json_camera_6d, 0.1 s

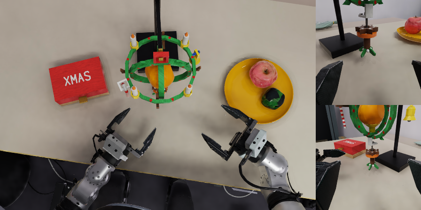R 137 41 711, -80 -60 0, 59 -78 20, 81. L -46 43 776, 61 -77 17, 79 60 -14, 81. Camera 828, 0 -24 -97
{"right": {"position": [0.137, 0.041, 0.711], "rotation": [0.119, -0.163, -0.979, 0.589, -0.783, 0.202], "gripper": 0.081}, "left": {"position": [-0.046, 0.043, 0.776], "rotation": [-0.010, -0.220, -0.975, 0.791, 0.596, -0.142], "gripper": 0.081}}

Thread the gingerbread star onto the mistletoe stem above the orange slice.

{"right": {"position": [0.137, 0.041, 0.710], "rotation": [0.120, -0.162, -0.979, 0.588, -0.783, 0.202], "gripper": 0.082}, "left": {"position": [-0.055, 0.049, 0.772], "rotation": [-0.007, -0.234, -0.972, 0.769, 0.620, -0.155], "gripper": 0.082}}
